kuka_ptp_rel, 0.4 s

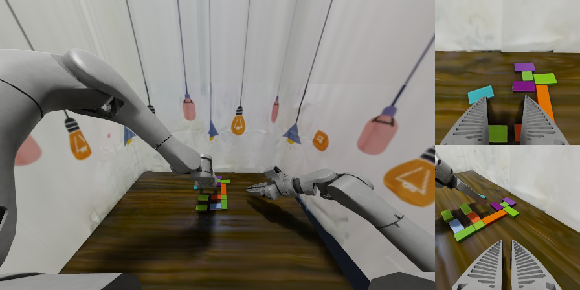R joints -79 -49 3 -128 29 -54 35, 363 -149 69, 51 57 -64, 75 -66 0, 15. L joints -46 19 147 -123 -157 -28 44, 417 74 50, 57 -1 -82, 0 -100 0, 71. Base. Camera -122 25 585, 89 -1 -45, 0 -100 1

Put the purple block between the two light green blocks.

R: GRIP(16.3)
L: PTP_REL {A1 1.87, A2 -1.12, A3 -2.72, A4 5.69, A5 -1.26, A6 3.89, A7 0.28}
L: GRIP(72.4)
